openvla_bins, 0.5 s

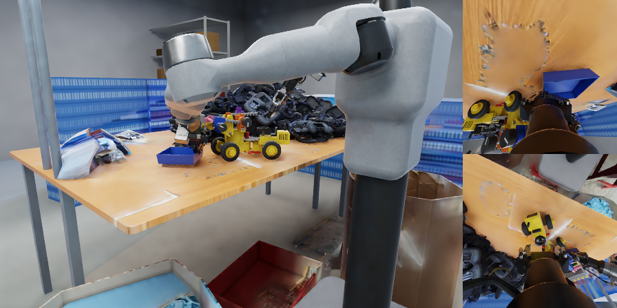R 158 -154 1205, -46 80 37, -37 21 -90, 63. L -124 1 1138, 5 52 85, -98 -13 13, 4. Camera 295, 0 -97 -23

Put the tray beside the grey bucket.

128 128 128 128 128 128 187 129 133 130 128 128 130 0
